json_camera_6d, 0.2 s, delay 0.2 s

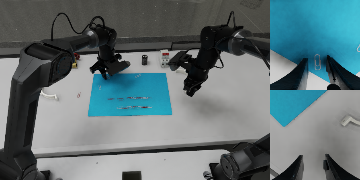R 202 1 648, 1 67 74, 63 -58 52, 26. L -122 -68 812, -5 60 80, -77 48 -41, 27. Camera 596, 0 -64 -76
{"right": {"position": [0.202, 0.001, 0.648], "rotation": [-0.779, -0.463, 0.423, 0.627, -0.583, 0.517], "gripper": 0.026}, "left": {"position": [-0.122, -0.068, 0.812], "rotation": [0.632, 0.639, -0.438, -0.774, 0.482, -0.412], "gripper": 0.027}}

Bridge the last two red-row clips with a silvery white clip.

{"right": {"position": [0.202, 0.002, 0.648], "rotation": [-0.779, -0.462, 0.423, 0.627, -0.582, 0.518], "gripper": 0.027}, "left": {"position": [-0.124, -0.074, 0.808], "rotation": [0.628, 0.650, -0.429, -0.777, 0.486, -0.400], "gripper": 0.027}}
